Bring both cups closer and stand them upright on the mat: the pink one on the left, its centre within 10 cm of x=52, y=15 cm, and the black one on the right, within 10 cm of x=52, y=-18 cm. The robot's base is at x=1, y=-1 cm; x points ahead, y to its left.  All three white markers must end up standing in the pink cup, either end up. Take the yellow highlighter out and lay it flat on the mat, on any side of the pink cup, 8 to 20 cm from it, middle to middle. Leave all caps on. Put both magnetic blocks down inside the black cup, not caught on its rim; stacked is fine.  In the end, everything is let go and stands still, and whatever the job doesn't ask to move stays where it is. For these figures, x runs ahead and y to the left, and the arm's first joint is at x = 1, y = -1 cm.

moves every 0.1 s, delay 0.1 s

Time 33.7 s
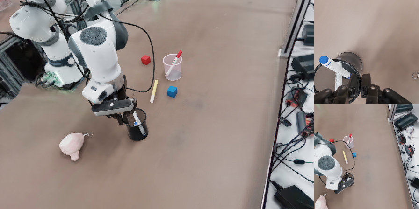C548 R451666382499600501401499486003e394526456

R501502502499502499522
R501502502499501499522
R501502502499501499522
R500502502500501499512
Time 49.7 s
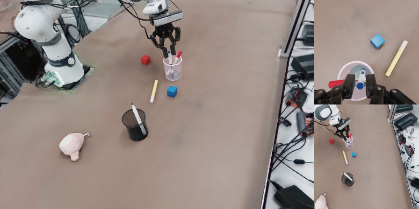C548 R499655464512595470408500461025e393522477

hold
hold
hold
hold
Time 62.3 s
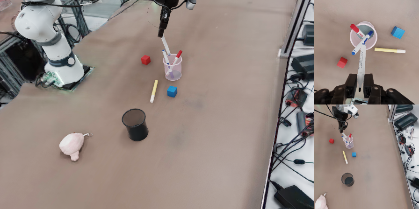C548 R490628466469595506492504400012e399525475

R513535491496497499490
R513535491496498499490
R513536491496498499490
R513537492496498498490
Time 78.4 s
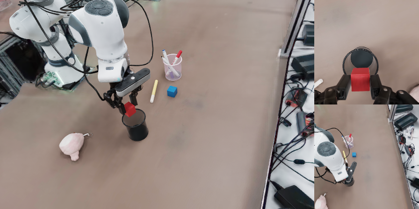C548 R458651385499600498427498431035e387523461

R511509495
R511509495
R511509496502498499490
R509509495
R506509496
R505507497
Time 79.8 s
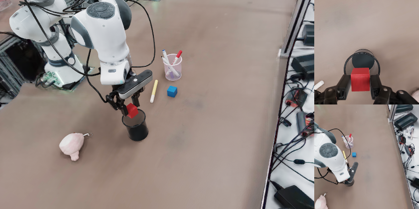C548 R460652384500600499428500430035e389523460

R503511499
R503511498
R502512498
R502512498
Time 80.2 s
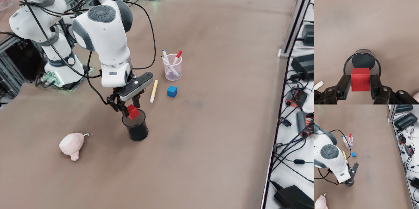C548 R460654384500600500428500430035e390524459

R502510499
R502510499
R502510499
R501510500
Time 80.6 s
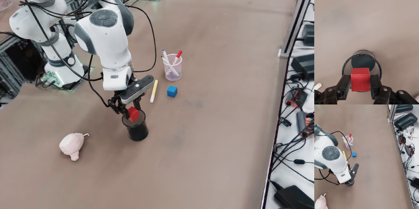C548 R461657384500600500428500430035e392525458

R501511500
R501511500
R501511501
R501511501
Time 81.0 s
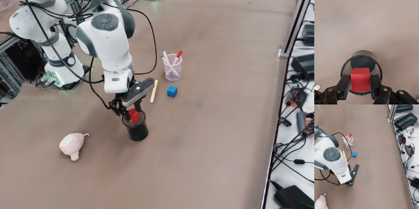C548 R461659384500600500428500430035e394525457

R501511501
R500510501
R500511502
R500512502
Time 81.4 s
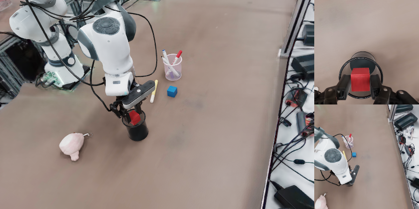C548 R461662383500600500428500430035e395526456

R500511502
R500512502
R500512503
R500511503
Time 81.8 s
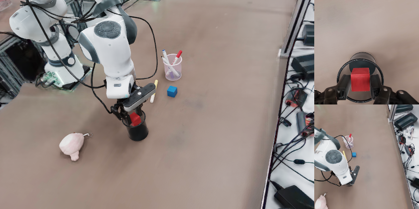C548 R461664383499600500428500430035e396527455

R500511503
R500511504
R500511504
R500511504
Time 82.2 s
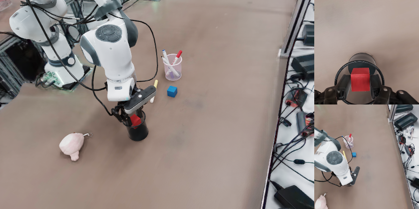C548 R461667383499600500428500430035e398528455

R500512504
R500511504
R500511504
R500512504
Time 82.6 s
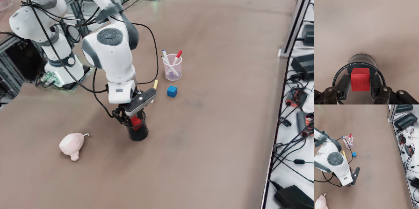C548 R461669383499600500428500430035e399529454

R500511504
R500508504
R499506504
R500503504
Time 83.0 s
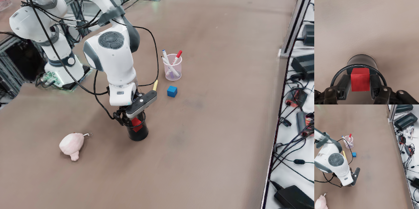C548 R461672383499600500428499430035e401530453

R500502504
R500502504
R500502504
R500502504
R499502504
R498502504
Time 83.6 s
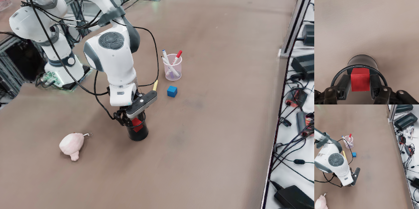C548 R461672383500600500428500430035e401530453

R498501504
R498501504
R498501504
R498501504
R498501504
R498501504
R498501504501500500514
R498501504501500500506
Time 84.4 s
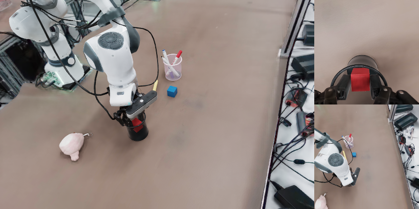C548 R461672383500600500429500430035e401530453

R498501504501500500506
R497502505
R496503504
R498502502
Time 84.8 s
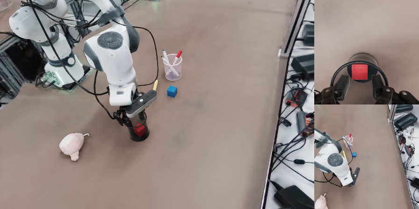C548 R461672383501600500429501430041e400530453

R498502502
R498502502
R498502502
R498502502
R498502502
R497489502
R497477501
R497458502
R498439503
R511441520500496501520
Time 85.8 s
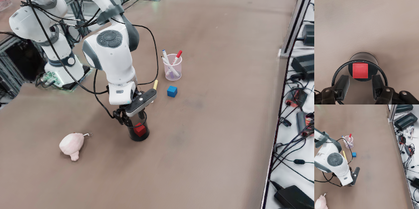C548 R462669384501600501429501430041e399529454

R522451536499493502520
R534472554498490502519
R542490565498490503509
R543501569498490503500
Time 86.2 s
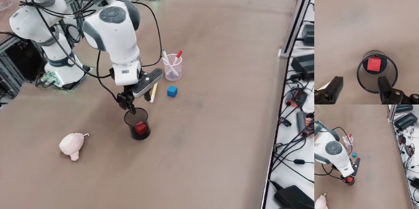C548 R470658394503600503435504424061e394525459

R542504566497490503500
R543505561496490503500
R545507557496490502500
R546510554496490502500
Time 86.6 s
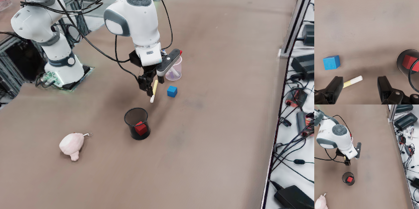C548 R484659417501600504445504417061e397525464

R548511550496490502500
R539517532495493502500
R530524516495496501500
R519519500495499501500
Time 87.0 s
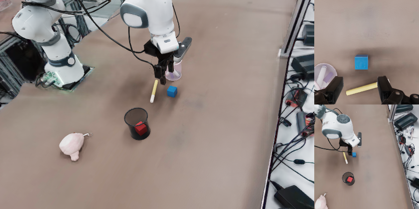C548 R495664435501600504455504411061e402527467

R512512492495501501500
R509503490496502501500
R509496490496502501500
R508494490496502501500
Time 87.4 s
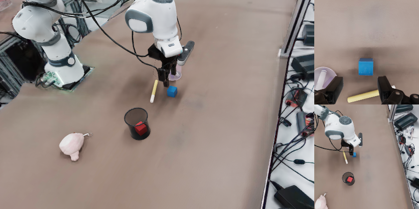C548 R497669436501600504456504410061e407529466

R508495491496502501500
R507495491496502501500
R506496491496502501500
R506496491496502501500
R506496491496502501500
R506496491496502501500
R506496491496502501500
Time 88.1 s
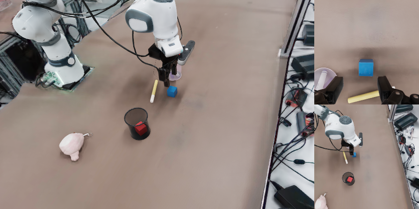C548 R497668436501600504456504410061e407529466

R505497493497502501500
R504498495498501502500
R502500498
hold
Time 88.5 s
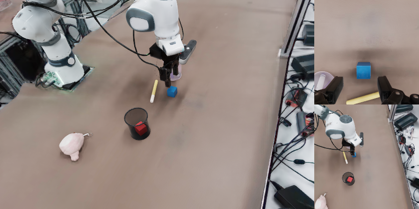C548 R499667434501600501455502411061e407530466

hold
R498501501
R499500501
hold
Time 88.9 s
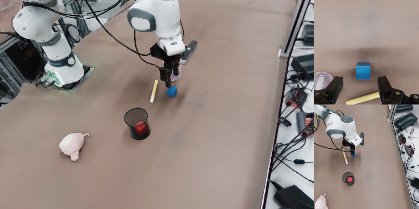C548 R499668434500600501455501411061e408530466

hold
hold
hold
R499511500
R499522500500501500500
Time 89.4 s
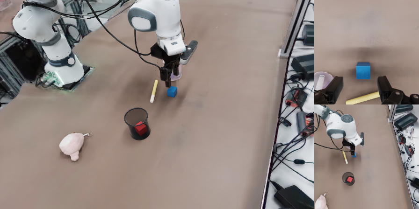C548 R499668434499600501455500411061e408530466

R499531499
R501536499
R501532499
R501526499
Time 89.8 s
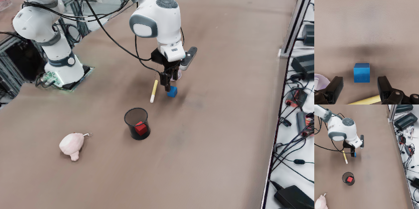C548 R498675434498600501455500411061e412533465

R502515499
R503506499
R503501499500501497500
R504499499500501497500
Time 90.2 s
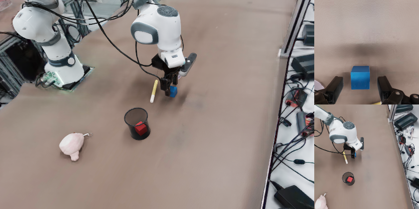C548 R497681434497600501455499411060e415535464

R503499500500501497500
R503499500
R503499500
R503499500
R503499500
R503499500
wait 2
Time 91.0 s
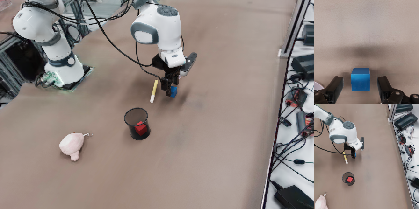C548 R498681433499600500454499411060e415535464

R498500502
R497501502
R497500502
R497500502
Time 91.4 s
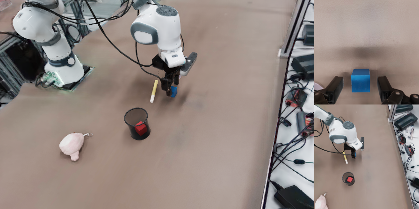C548 R499681433499600500454500411060e415535464

R497499502
R498499502
R498499502
R498499502
R498499502
R498499502
R498499502
R498499502
R498499501
R499498501
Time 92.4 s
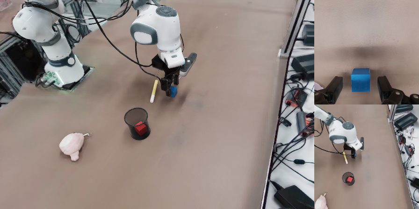C548 R498681433500600500454500411060e415535464

R499498501
R499498500
R499498500500499500460
R499498500500499500460
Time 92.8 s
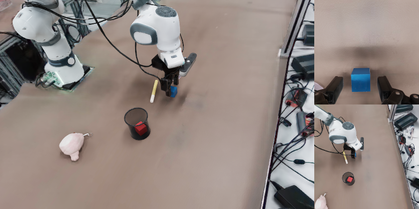C548 R498681433500600500453500412060e415535464

R499497500500499500460
R500497500500499500460
R500497500500499500465
R499498501500499500466
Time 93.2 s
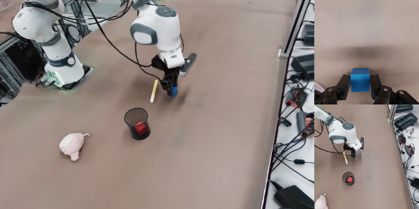C548 R498681433500600500453500412035e415535464

R499498500500499500466
R499498501
R499498500
R499498500
R499498500
R499485501
R499472501
R492456491500501500490
R483443483500502501490
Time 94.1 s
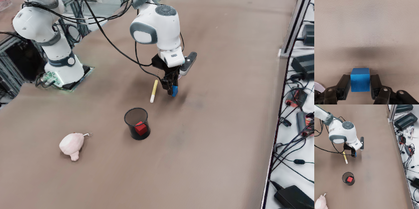C548 R499679433501600500453500412035e413534464

R468443464500506501490
R456448450500508501490
R447455440501509502490
R444461437501509502490
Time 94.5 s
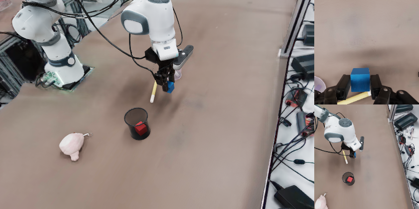C548 R493664422501600500446500416035e404528464

R446463438501509502490
R449463440501509501490
R450463442501508501490
R451462442501508501490
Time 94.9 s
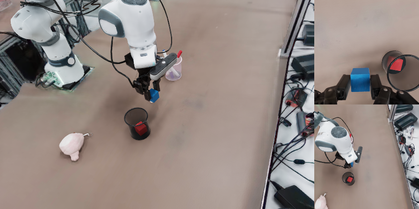C548 R477655402501600500436500423035e394524462

R458474451499506503490
R466486458496505505490
R480506475499502504490
R490521487502499502490
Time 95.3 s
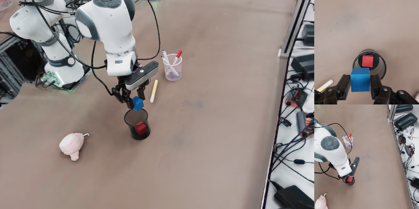C548 R465649388501600499429500430035e389523461

R495521493
R499517494
R501510493
R503504494
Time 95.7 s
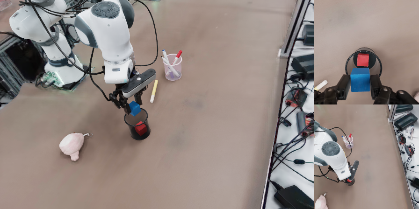C548 R462653387499600501428500431035e390524460

R504501494
R504501494
R504501494
R503501494
R503501494
R503501494
R503501494
R503501494
R503501494
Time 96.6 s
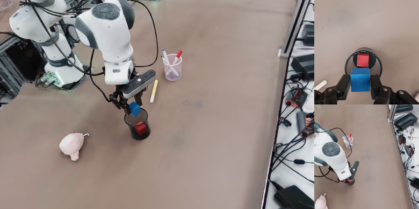C548 R462654386499600501429500430035e391524459

R503501495
R504501496
R503501497
R503500499
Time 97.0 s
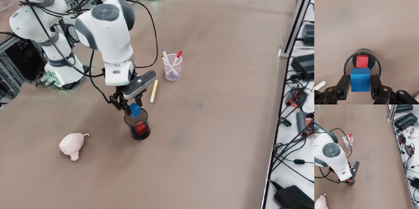C548 R462654385500600501430500429035e391524459

R502500499
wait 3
R501502500
R501506500
R501507500
R501508500
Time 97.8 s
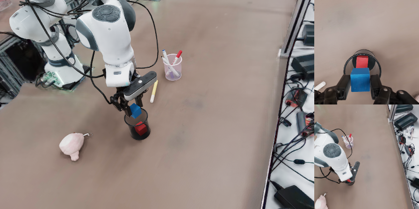C548 R463654385500600501430500429035e392525458

R501509500
R501508500
R501508500
R500509500
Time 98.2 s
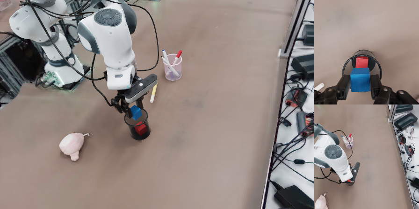C548 R463657385499600501430500429035e393525458

R500508501
R500509501
R500509501
R500508502
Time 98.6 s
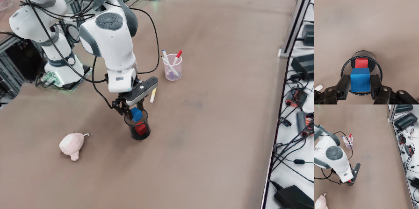C548 R463659385499600501430500429035e395526457

R500508502
R499509502
R499508502
R499509502
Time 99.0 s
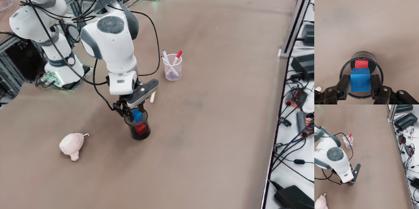C548 R463662384499600501430500429035e396527456

R499509502
R499508503
R499509503
R499509503
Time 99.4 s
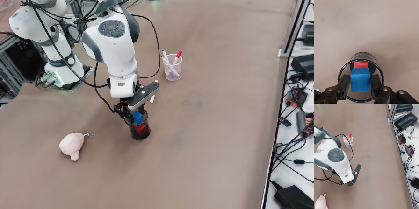C548 R463664384499600501430500429035e397528455

R499508503
R498509503
R498509503
R498508503
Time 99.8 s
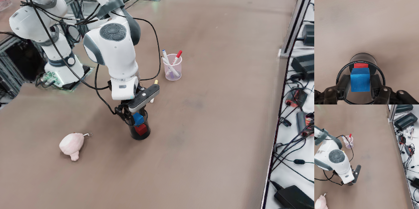C548 R463667384499600501430500429035e399528454

R498509504
R498509504
R498508504
R498506504
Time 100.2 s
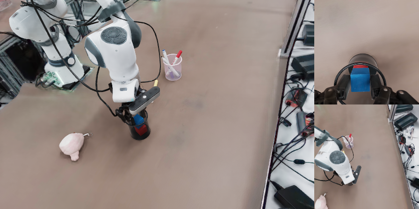C548 R463669384499600501430500429035e400529454

R498503504
R498501504
R498500504
R498500504
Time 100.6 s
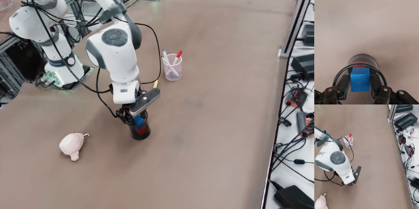C548 R463670384499600501430500429035e400530453

R498500504
R498500504
R498499503
R498497502
